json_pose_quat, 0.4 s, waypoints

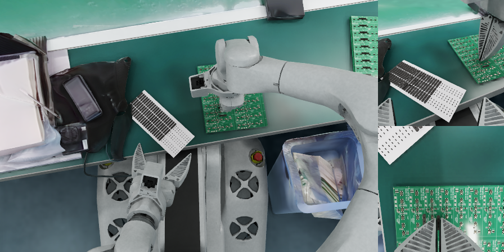R 492 -116 27, 0 0 -100, 99 10 0, 3. L 348 44 85, 76 -16 -62, -21 -98 0, 119. Camera 78 -7 1261, 28 -1 -96, -1 -100 1
{"right": {"position": [0.492, -0.116, 0.027], "rotation": [0.002, 0.671, 0.742, -0.001], "gripper": 0.003}, "left": {"position": [0.348, 0.044, 0.085], "rotation": [0.045, 0.896, -0.096, 0.432], "gripper": 0.119}}

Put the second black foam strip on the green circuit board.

{"right": {"position": [0.492, -0.114, 0.027], "rotation": [0.000, 0.672, 0.741, 0.001], "gripper": 0.000}, "left": {"position": [0.352, 0.044, 0.089], "rotation": [0.043, 0.893, -0.089, 0.439], "gripper": 0.120}}
